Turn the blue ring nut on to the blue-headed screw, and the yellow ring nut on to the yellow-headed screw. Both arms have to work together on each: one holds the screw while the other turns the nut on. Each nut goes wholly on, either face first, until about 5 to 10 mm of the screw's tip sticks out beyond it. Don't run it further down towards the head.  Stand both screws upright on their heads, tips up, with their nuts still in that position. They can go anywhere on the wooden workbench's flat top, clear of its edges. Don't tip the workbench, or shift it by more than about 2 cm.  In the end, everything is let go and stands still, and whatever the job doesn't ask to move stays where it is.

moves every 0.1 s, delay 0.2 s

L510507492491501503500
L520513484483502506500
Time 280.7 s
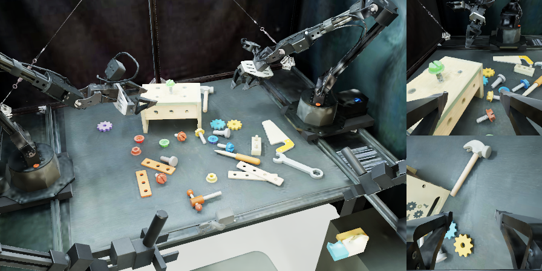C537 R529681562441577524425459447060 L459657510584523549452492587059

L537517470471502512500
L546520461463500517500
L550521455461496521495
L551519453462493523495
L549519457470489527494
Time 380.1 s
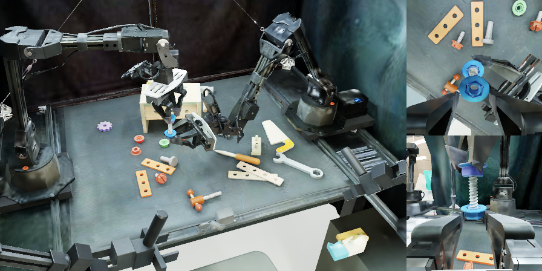C537 R472665470414480454548499412024 L478652469502600501445502416033

L498504500500566501490
L498503501500566501490
L498503501500566501490
R500498499 L498503501500566501490
R500498499 L499503501500567501490
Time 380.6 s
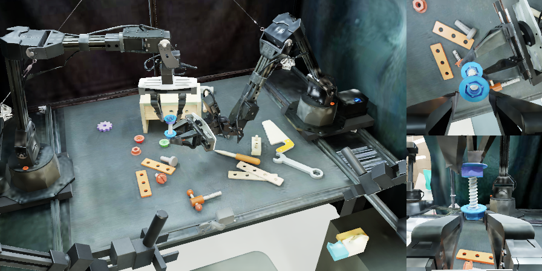C537 R472666470414480454547498412024 L476652468501600500400501510033

L499503501500567501490
R501498499 L500503502500567501490
R501498499 L500503502500567501490
R500498499 L501503503500567501490
R500498499 L501502502500567501490
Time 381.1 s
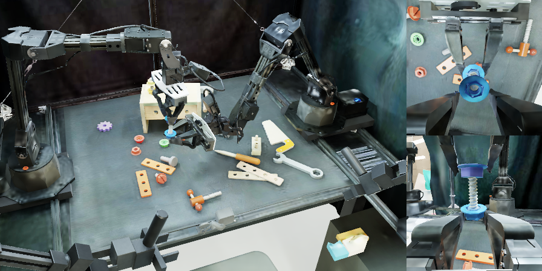C537 R471666470413480454547498412024 L474652470501600499462501593033

L501500502500567500490
L502500501500567500490
L503500501500566500490
L504500499500566500490
L504500498500567500490
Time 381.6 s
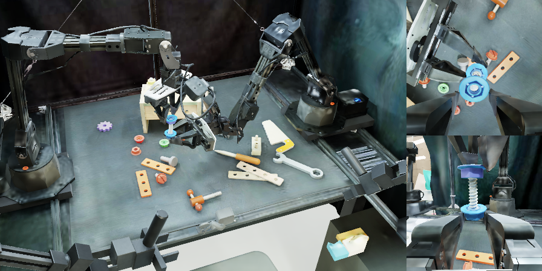C537 R472666470414480454547498412024 L474653472500600500565500576033

L504500498500567501490
L504501497500567501490
L503501497500566501490
L503501498499566501490
L503500497499566501490
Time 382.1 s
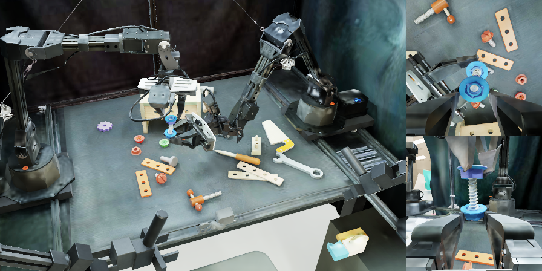C537 R471666470414480454547499412024 L476653473500600502598500478033

L502501496500566501490
L501501497500557501490
L500501496499548501490
L499501498499528501490
L500502499499512501490
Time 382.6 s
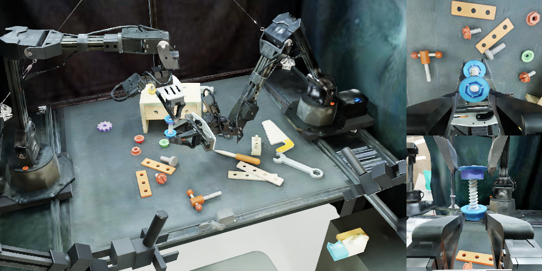C537 R471665470414480454547499412023 L478652472501600502532501405033

L499502499499503501490
L499502500
hold
L499502500
L499502500
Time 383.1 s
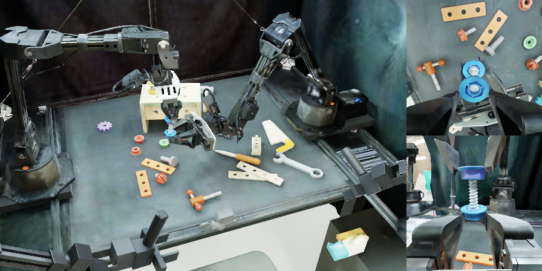C537 R471665470414480454547499412023 L478652471501600501515501401033

hold
hold
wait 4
L500500499500500500527
L501499500500500500527
L501498500500500499518
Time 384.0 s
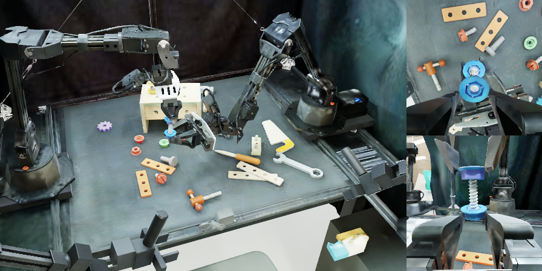C537 R471665470414480454547499412023 L478653471501600501515501401036

R501506500 L502496500
R500507500 L502495500501488498500
R500506500 L501495500501476498500
R500505500 L501495501501456498500
R500506500 L500494500501442498500
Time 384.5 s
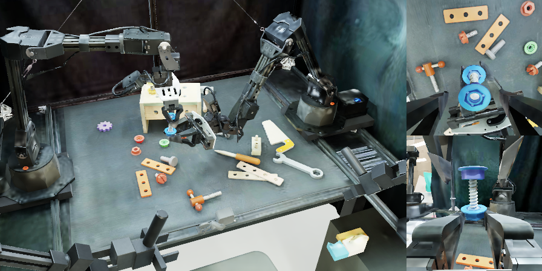C537 R471664470414478454547499412023 L478654472499600501524501403058

R500507500 L501496499501435498500
R500506500 L503497498501434498500
R500505500 L503497496501435498500
R500506500 L504494496501435497500
R500505500 L504491495501434496500
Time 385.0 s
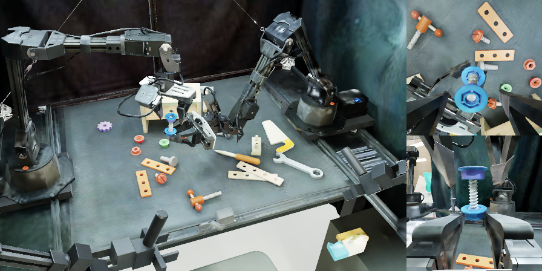C537 R471664470414478454547499412023 L476655473497600500594503465058

R500505500 L505491494501434495500
R500506500 L506490495502434495500
R500506500 L506491496502434496500
R500506501 L507490497502434496500
R500505501 L506491498502434496500
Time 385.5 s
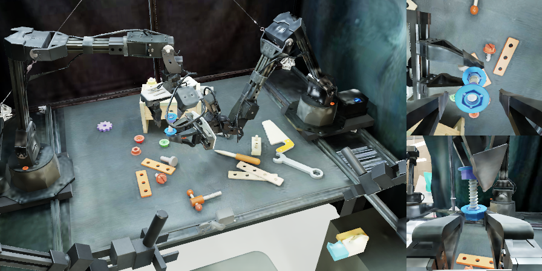C537 R471664469414478454547499412023 L474655472496600500574503567058

R500505501 L507491497502434495500
R500505501 L507490498502433495500
R500505501 L509490499503433495500
R500505501 L509490499503433495500
R500505501 L508490500503433495500
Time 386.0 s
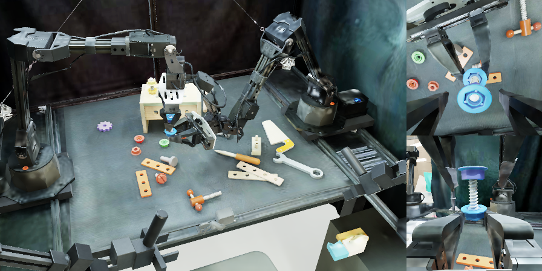C537 R471664469414478454547499412023 L474655470496600499476500597058

R500504501 L506488500503433495500
R500504500 L507488501503433495500
R500505501 L506488501502433495500
R500504500 L506488502502433495500
R500504500 L505490503502433496500
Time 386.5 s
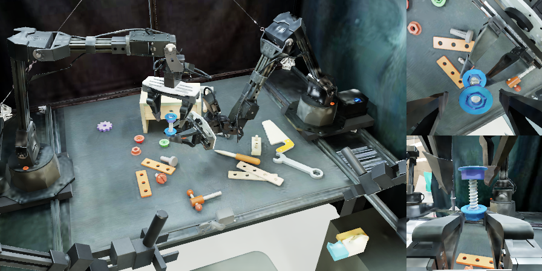C537 R471664469414478454547499412023 L476655469496600499403497523058

R500504500 L504490502502445496500
R500504501 L503491502502456496500
R500504501 L503491501502475496500
R500504500 L502491501502490496500
R500504500 L502491500501498497500
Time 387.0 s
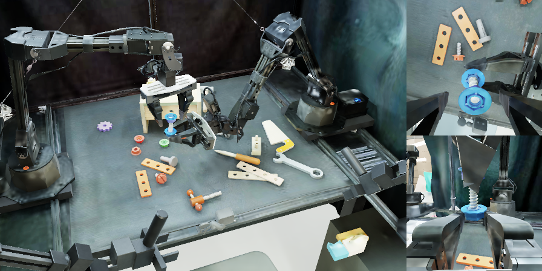C537 R471664469414479454547499412023 L477655470497600499420497440058

R500504501 L502491500501499497500
R500504500 L502491500501499497500
R500504501 L503492500501499496500
R500504500 L503492500501499496500
R500503501 L503491500501499497500
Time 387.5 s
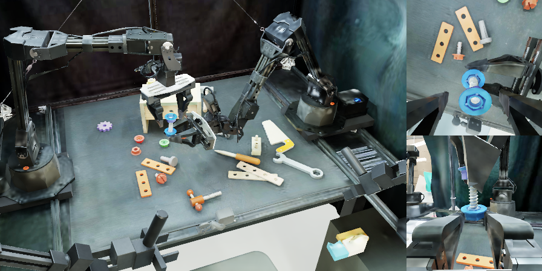C537 R471664469414479454547499412023 L477655470497600499423497436058

R500504500 L502491500501499497500
R500504500 L503491500501499496500
R500504501 L503491500501499496500
R500504500 L503491500501499496500
R500504500 L502491500501499497500
R500504500 L503491500501499497500
R500504501 L503491500501499497500
R501505500 L503491500501499496500
R500503501 L504491500501499496500
R500503501 L503491500501499496500
R500503500 L503491500501500496500
R500503501 L503492500501499497500
R500503500 L502491500501499497500
R500503501 L503491500501499496500
R500503500 L503491500501500496500
R500503501 L503491500501500497500
R500504501 L504492499502488498500
R500503501 L506493498502476499500
R500503501 L507491498503457500489
R500502500 L508488499504443501489
R500502501 L508486500504444500481
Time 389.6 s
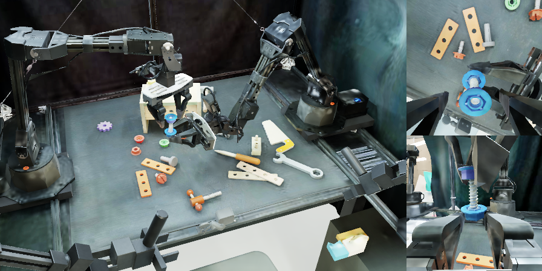C537 R471664469414479454547499412023 L476655471495600499439497421056

R500502500 L507486501503451499486
R500502500 L506489501502471498460
R500503501 L506490499501487497464
R500503501 L506491499501497497468
R500502500 L506491499501499496468
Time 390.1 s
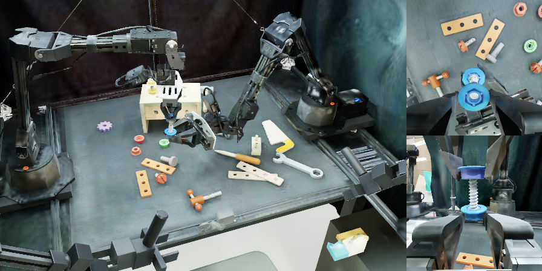C537 R471664469414479454547499412023 L477653471491600499505499400033

R500502501 L505491499500513496468
R500502500 L505491499499526496490
R500502501 L505491499497545496490
R500502500 L505491499496558496490
R500502501 L504491498495565496490
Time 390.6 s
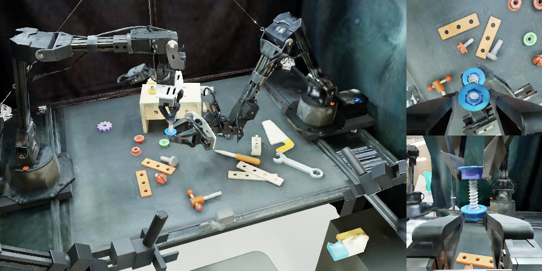C537 R472664469414479454547499412023 L477653471491600499484497401033

R500502501 L504491499495566496490
R500502501 L504492498495566496490
R500503500 L503491498495566496490
R500502501 L503491497495566495490
R500503500 L503491497496566495490
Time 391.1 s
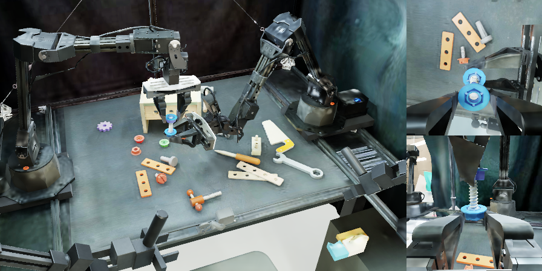C537 R472664469414479454548499412023 L477653470491600499406491466033

R500503501 L503491498496567495490
R500502501 L504491498496567496490
R500502500 L505492499495567496490
R500503500 L505492499495567496490
R500502501 L504490499496567495490
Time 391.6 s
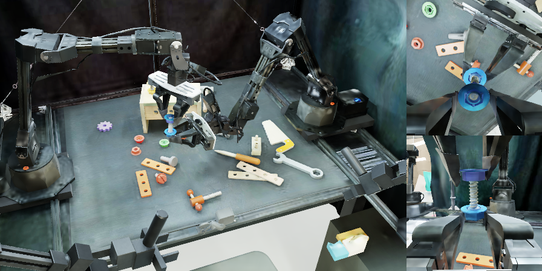C537 R471664470414479454547498412023 L475654470491600498426494567033

L503488499496566494490
L503489499496566494490
L503489499496567494490
L504488499496567494490
L504489499495566495490
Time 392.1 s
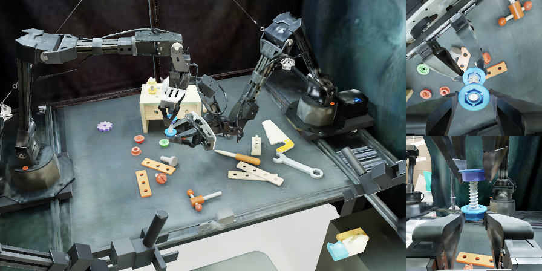C537 R472664470414479454547498412023 L475654471491600498525504597033

L504488499495566495490
L505489499496566495490
L505488500496566494490
L505489501495566494490
L505489500495565494490
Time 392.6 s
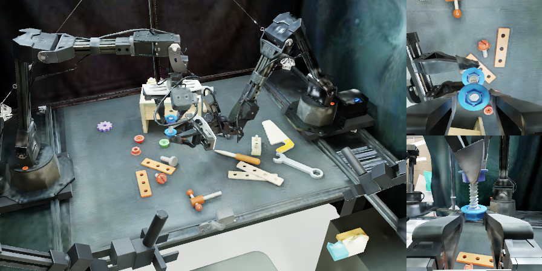C537 R472664469414479454548498412023 L475654471490599498597510522033

L504489500496565495490
L504489500496565495490
L504488500496566495490
L503489500496556495490
L503490500497547495490
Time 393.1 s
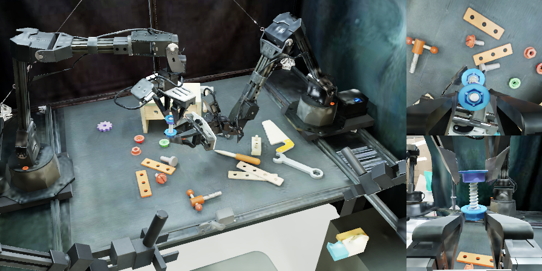C537 R472665469414479454548499412023 L477654471490600499564506423033

L503490500498527496520
L502490501500511496520
L502489500501489496517
L503488498503474495500
L503488498504454496500
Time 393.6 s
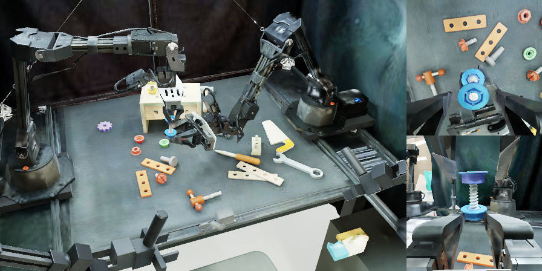C537 R472665469414479454548499412023 L477655471491600499519501402050

L503489498505441496500
L503491498505436497500
L504492497505435497500
L504492497505435498500
L504492496506435497500
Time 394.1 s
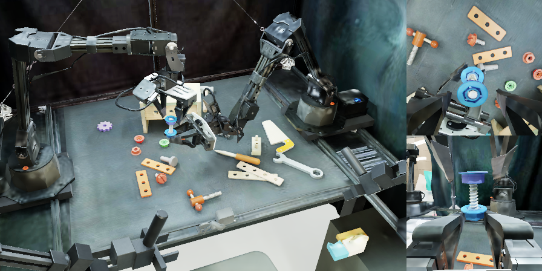C537 R472665469414479454548499412023 L476654472491600499585507448051

L504492495506435497500
L505491495506434496500
L505491496506434496500
L505491497506434497500
L506490498506434496500
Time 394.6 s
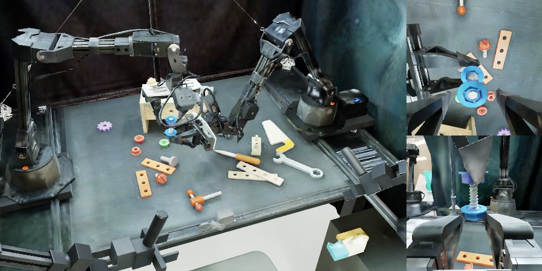C537 R472665469414479454548499412023 L475654472490600499585509552051

L506491498506434496500
L507490499506434496500
L508491499506433496500
L508490500506433496500
L507491499506433496500
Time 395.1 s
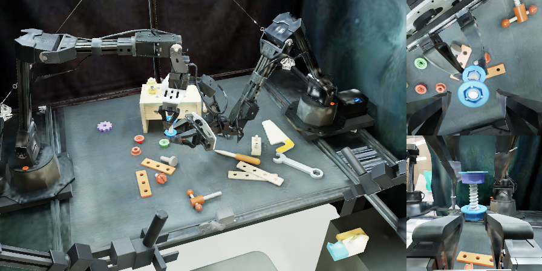C537 R472665469414479454548499412023 L474654470490599499494501600051

L507489500507433496500
L505489500507433496500
L506489501507433496500
L506488502507433495500
L505489502507434496500
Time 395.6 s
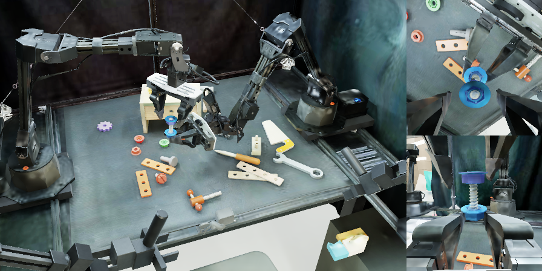C537 R472665469414479454548499412023 L476654469490600498409492541051

L504489502507434496500
L504490503505446497500
L503490502504459496500
L502490503503478496500
L502490501502491496500
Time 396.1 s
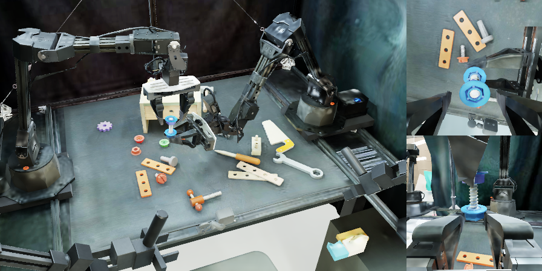C537 R472665469414479454548499412023 L477654470491600498416492447051

L502490501501498497500
L501490501501499497500
L502490501501499496500
L503491501501499496500
L503491501501499496500
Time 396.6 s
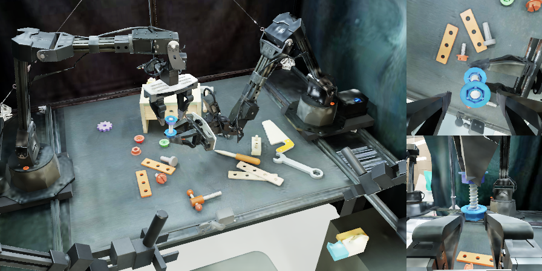C537 R472665469414479454548499412023 L477654470491600498423492436051

L502490501501499496500
L502490501501499496500
L502490501501499496500
L502490501501499496500
L502491501501499496500
L502490501501499496500
L502491501501499497500
L502492500502487497500
L502492499502476497500
L503492500504457497496
L504491499506443497500
L503491500506444497484
L502491500505451497486
L502490499504471496460
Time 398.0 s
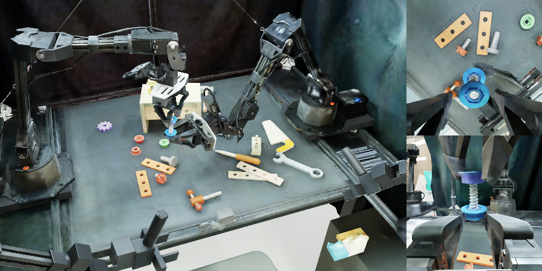C537 R472665469414479454548499412023 L477654471491600498473496404045

L502491498502488496464
L502491498501497496467
L502491498501499497467
L503492499500513497467
L505493500499526497490
